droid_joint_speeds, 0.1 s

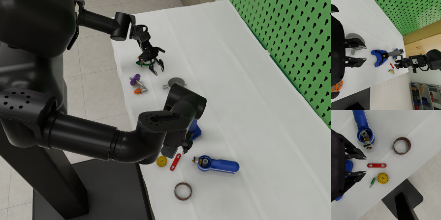R joints -77 -23 103 -75 84 -70 12, 432 -132 67, 0 -1 -100, -77 64 0, 37. L joints -9 64 -32 -89 27 -12 -50, 432 258 147, 29 -80 -52, -95 -21 -21, 30. Camera 242 -662 1050, 14 60 -79, 97 -23 0

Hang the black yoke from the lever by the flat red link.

[0.18, 0.13, 0.14, 0.23, 0.30, 0.25, -0.25, 0.65, 0.00, 0.00, 0.00, 0.00, 0.00, 0.00, 0.00, 0.70]
